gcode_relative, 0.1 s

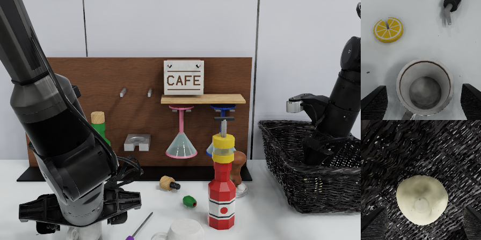R 495 -259 66, 20 19 -96, 71 -70 1, 78. L 335 171 43, 69 18 -70, 23 -97 -2, 73. Camera -185 29 355, 96 -2 -28, -2 -100 0

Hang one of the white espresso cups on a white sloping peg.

T1 G91 G1 X-0.8 Y-0.7 Z5.1 A0.0 B0.2 C0.0 S78.5
T2 G91 G1 X2.7 Y1.0 Z-3.0 A0.0 B0.0 C0.0 S71.6
